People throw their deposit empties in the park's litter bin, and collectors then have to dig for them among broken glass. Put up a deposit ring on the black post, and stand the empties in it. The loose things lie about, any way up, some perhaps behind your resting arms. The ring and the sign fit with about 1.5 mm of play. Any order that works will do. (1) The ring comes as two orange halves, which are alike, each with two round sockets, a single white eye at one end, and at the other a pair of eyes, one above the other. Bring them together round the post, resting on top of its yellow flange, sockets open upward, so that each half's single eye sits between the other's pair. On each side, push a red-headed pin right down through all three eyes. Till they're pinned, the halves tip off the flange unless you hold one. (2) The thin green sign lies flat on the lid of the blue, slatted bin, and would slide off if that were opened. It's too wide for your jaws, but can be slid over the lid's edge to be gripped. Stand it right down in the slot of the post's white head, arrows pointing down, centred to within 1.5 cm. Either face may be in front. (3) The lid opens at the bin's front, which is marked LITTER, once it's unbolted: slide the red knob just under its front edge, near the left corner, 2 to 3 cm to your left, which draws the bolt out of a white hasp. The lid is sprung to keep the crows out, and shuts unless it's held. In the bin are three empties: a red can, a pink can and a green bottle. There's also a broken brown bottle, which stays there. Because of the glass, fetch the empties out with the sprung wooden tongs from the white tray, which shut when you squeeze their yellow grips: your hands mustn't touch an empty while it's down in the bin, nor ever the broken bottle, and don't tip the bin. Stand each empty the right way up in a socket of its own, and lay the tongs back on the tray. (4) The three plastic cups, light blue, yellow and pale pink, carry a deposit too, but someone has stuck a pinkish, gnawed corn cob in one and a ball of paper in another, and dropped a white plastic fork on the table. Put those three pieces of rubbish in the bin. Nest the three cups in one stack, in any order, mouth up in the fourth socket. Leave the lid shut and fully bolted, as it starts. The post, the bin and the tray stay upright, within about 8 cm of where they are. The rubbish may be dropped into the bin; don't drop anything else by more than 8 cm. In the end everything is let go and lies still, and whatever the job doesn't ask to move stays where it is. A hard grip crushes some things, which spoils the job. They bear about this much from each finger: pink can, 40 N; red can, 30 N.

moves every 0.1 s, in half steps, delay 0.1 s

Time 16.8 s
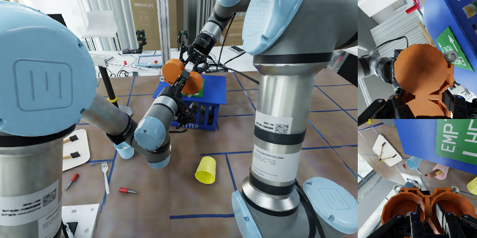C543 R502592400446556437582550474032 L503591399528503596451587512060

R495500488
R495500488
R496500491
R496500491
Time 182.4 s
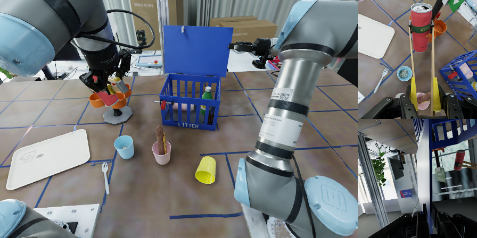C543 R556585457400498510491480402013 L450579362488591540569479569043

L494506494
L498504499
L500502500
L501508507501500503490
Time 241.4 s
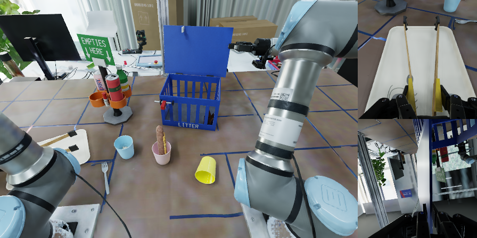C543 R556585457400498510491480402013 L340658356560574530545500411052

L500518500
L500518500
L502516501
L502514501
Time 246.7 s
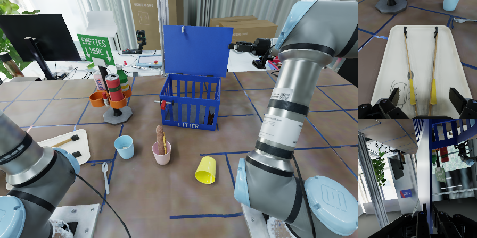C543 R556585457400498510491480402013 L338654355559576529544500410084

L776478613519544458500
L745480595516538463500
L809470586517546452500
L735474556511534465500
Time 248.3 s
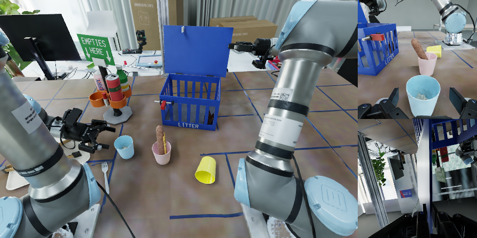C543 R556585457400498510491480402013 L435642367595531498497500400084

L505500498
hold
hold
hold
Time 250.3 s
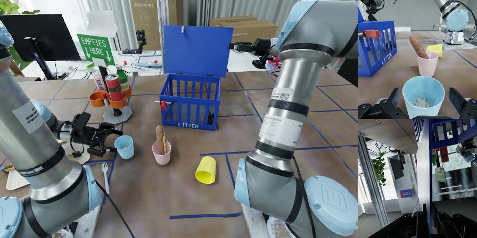C543 R556585457400498510491480402013 L441647367595531497497500400084

L509508500
L509508500
L507506499
L507506499
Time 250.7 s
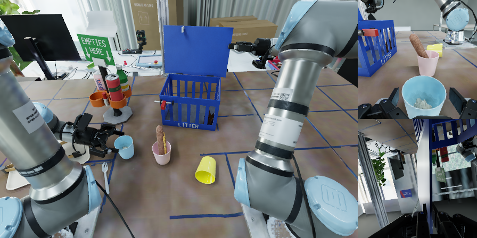C543 R556585457400498510491480402013 L443648367595531497497500400084

L507506499
L506506501
L506506501
L506506501
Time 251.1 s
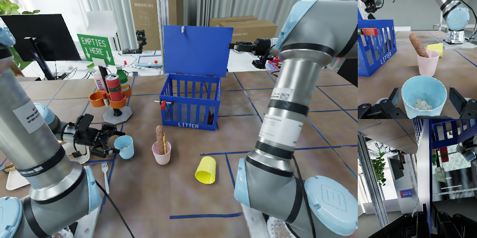C543 R556585457400498510491480402013 L443649367595531497497500400084

L506506501
L507506499
L507506499
L505506498
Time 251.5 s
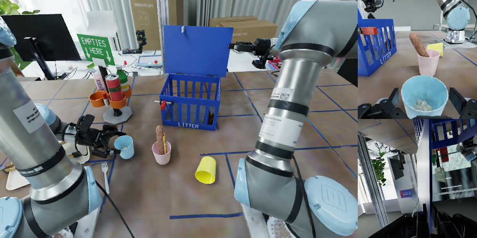C543 R556585457400498510491480402013 L444649367595531497497500400084

L504504500
L503504499
L502502501
L502500501500500500460
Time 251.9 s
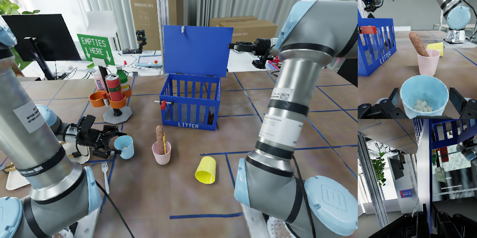C543 R556585457400498510491480402013 L445650366595531497497500400084

L502500501500500500460
L500500500500500500460
hold
L500500500500500500460
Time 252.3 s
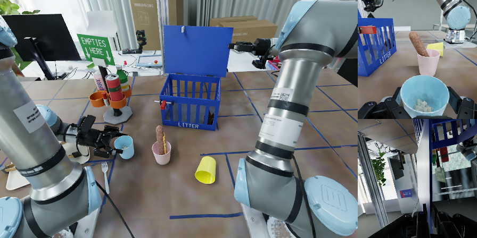C543 R556585457400498510491480402013 L445650366595531497497500400076

L500500500500500500460
L500500500500500500460
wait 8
L502478501
L501456503499498502490
L513416514499488506490
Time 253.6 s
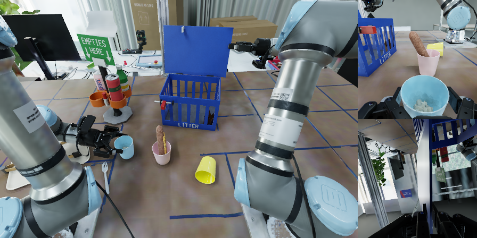C543 R556585457400498510491480402013 L445650366595531497497500400075

L524382527500478512490
L539358540502464517490
L552342550503454523490
L560334556504448525490
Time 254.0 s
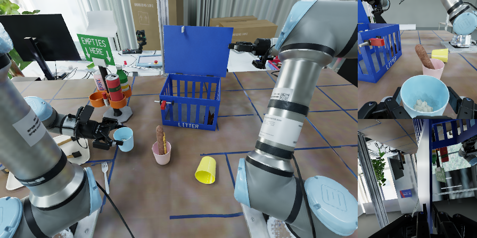C543 R556585457400498510491480402013 L447638370594535505505500400075

L548372545504460518490
L551368544504458518490
L551366544504456518490
L554356551504452521490
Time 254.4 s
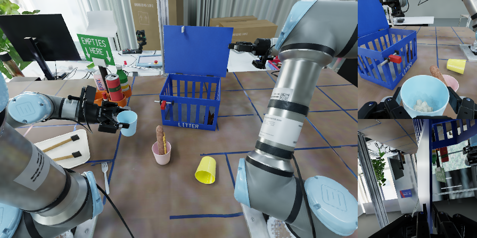C543 R556585457400498510491480402013 L453621376587544523524503403075

L552362547504456521490
L547374542504460518490
L536406529505470512490
L523436520503480506490
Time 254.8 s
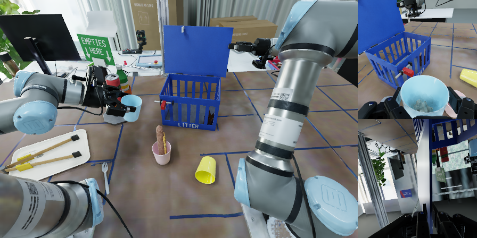C543 R556585457400498510491480402013 L459606382577551537540506409075

L513462510503488504490
L506480506502494501490
L503490502
L502494501
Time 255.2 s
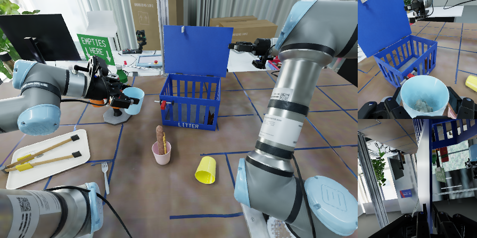C543 R556585457400498510491480402013 L461600383574552543546508412075

L500496500
hold
hold
L500500504
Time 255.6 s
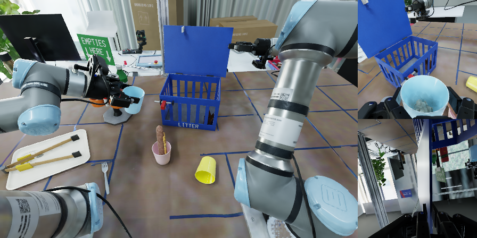C543 R556585457400498510491480402013 L461599384573552544546508412075

L504498514
L510492531499500502490
L521488553
L533484576498498503490
L548482598
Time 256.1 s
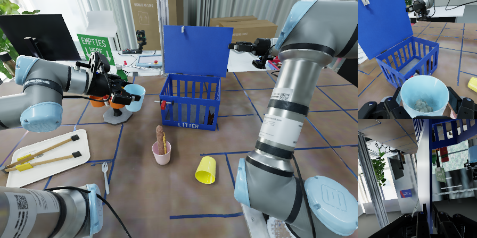C543 R556585457400498510491480402013 L462598387573553544546509412075

L567484618499494502490
L589488632501494498490
L612494640503492495490
L636502642505490491490
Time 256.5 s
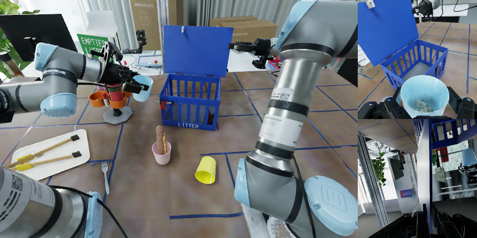C543 R556585457400498510491480402013 L470596400572553545548509413075

L657510638506490485490
L675520625506490481490
L688530610506490476490
L694538588506492473490
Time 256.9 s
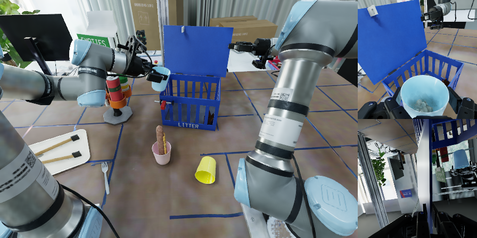C543 R556585457400498510491480402013 L487596417572549549552509415075

L692544566505492471490
L681546546505494471490
L662546526504496472490
L633542512502498476490
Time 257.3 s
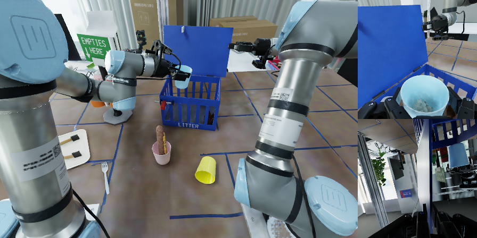C543 R556585457400498510491480402013 L510600426576539553555505417075

L598534505501498482490
L564524501500500488490
L537516500499500493490
L519512499
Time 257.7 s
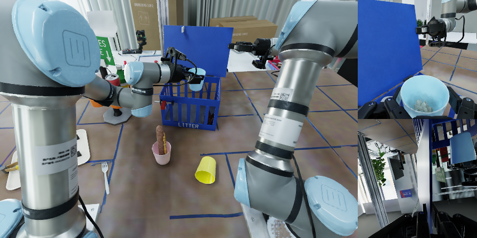C543 R556585457400498510491480402013 L523604427578532554556501417075

L509508500
L503508499
L503506499
L500506500
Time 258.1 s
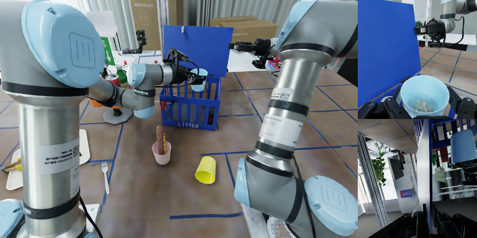C543 R556585457400498510491480402013 L524605427579531554556500417075

L500504500
hold
hold
hold
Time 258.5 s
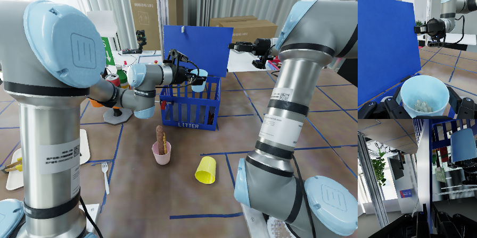C543 R556585457400498510491480402013 L524605427579531553556500417075

hold
L500500500469488478490
L500500500437474458490
L500500500407464437490
L500500500389456424490
L500498500379452417490
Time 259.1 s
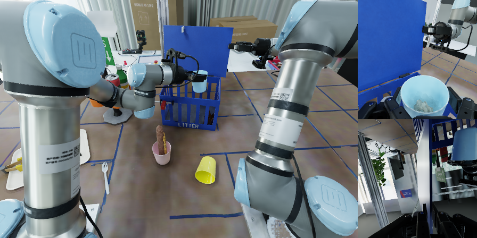C543 R556585457400498510491480402013 L524605427579531553561474425075

L500498500374450414490
L500498500372448413490
L500498500371448412490
L500498500371448412490
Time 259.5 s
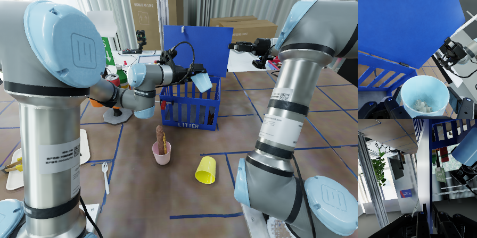C543 R556585457400498510491480402013 L524605427579531553554423465075

L500498500371448412490
L500496500371448412490
L500496500369448411490
L500496500370448409490
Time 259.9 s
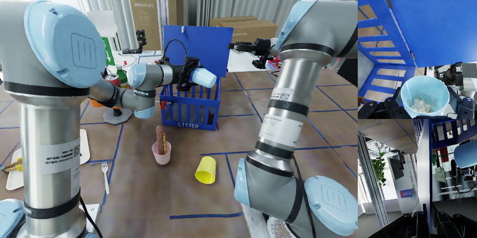C543 R556585457400498510491480402013 L524606427578532554522405523075

L500494500372448410490
L500494500372448410490
L500496500371448412490
L499496502403462432490
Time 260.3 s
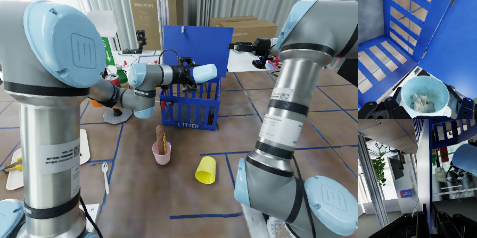C543 R556585457400498510491480402013 L524606427579531554480431570075

L499498502432474453490
L499496502497498498490
L500498500551520535490
L500498500595536564490
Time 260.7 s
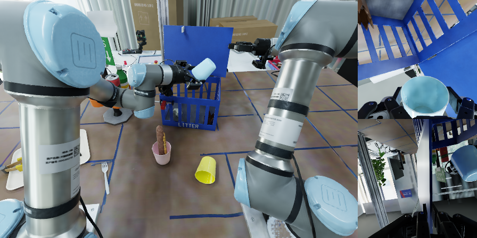C543 R556585457400498510491480402013 L524606427579531553460460582075

L500496500622548582490
L500496500635552591490
L500496500642556595490
L500498500644556599490
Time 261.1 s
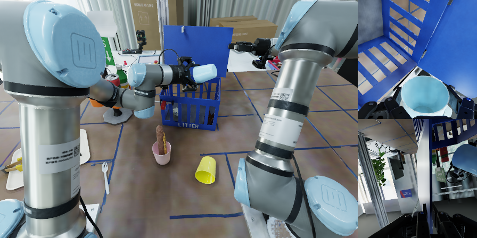C543 R556585457400498510491480402013 L524606427578531554491420559075

L500498500646558600490
L502498501649558602490
L503498499653560604490
L503498499655562605490
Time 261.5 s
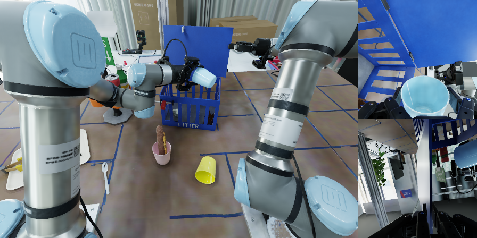C543 R556585457400498510491480402013 L524605427578531554534406506075

L503498499658562607490
L501498498661564610490
L501498498664564612490
L501500498637554595490
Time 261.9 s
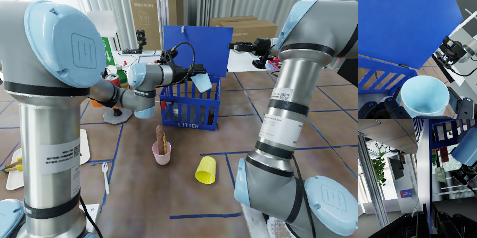C543 R556585457400498510491480402013 L524605427578531554559438449075

L501500498613544577490
L501500498579532556490
L501498498549520535490
L501500498526512519490
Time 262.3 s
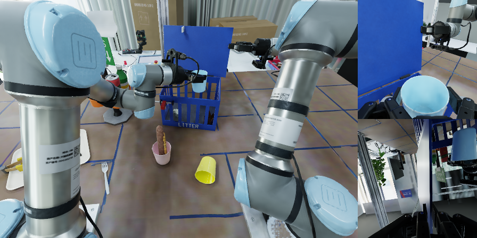C543 R556585457400498510491480402013 L524605428578531554559490420076

L501498498513506510490
L501498498505502503490
hold
hold
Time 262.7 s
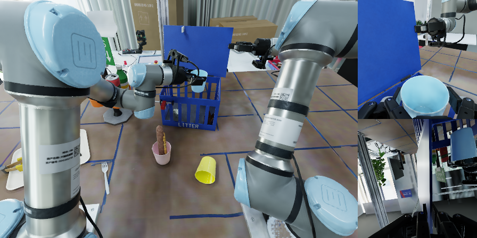C543 R556585457400498510491480402013 L524606427578531554556500417076

hold
hold
hold
hold
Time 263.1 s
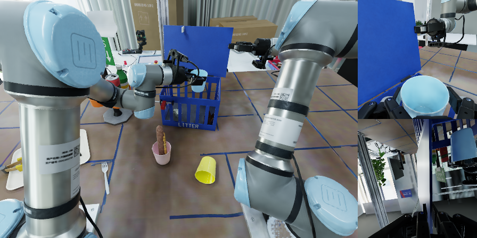C543 R556585457400498510491480402013 L524605427578531554556500417076

hold
hold
L482488499
L463478496
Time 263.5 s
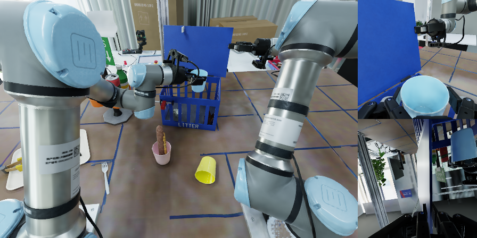C543 R556585457400498510491480402013 L524605427578531554557499418076

L430456490
L402438487
L376422484
L362412480
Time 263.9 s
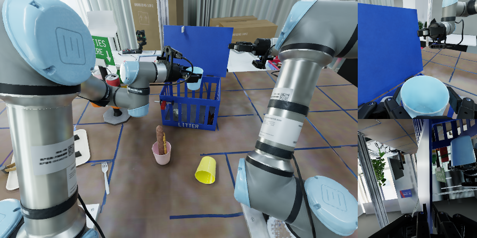C543 R556585457400498510491480402013 L517600426578531554557499418076

L351406479
L348402477
L345402478
L345400478
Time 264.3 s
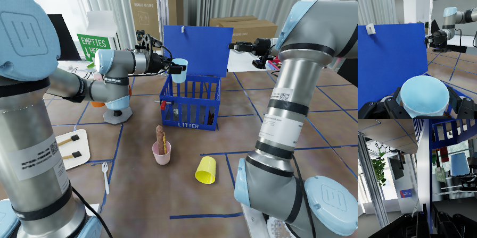C543 R556585457400498510491480402013 L500589424578531554557499418076

L382426482
L382424482
L380424481
L368416479
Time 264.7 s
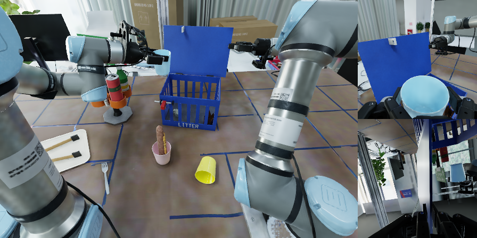C543 R556585457400498510491480402013 L486580422578531554557499418076

L357408477
L351404476
L348400477
L383424483
